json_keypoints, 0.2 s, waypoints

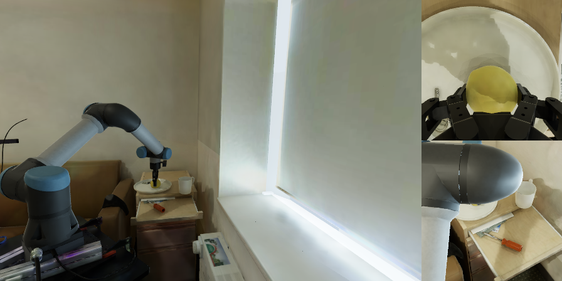R 695 329 41, 0 0 -100, -70 -71 0, 62. Camera -208 -836 540, 79 60 -13, 60 -80 2
{"arm": {"points": [694.9, 329.2, 161.1, 724.1, 358.9, 41.2, 666.4, 300.0, 40.9]}}

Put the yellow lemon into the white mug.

{"arm": {"points": [695.4, 328.1, 170.9, 710.6, 343.5, 51.0, 680.9, 313.1, 50.8]}}
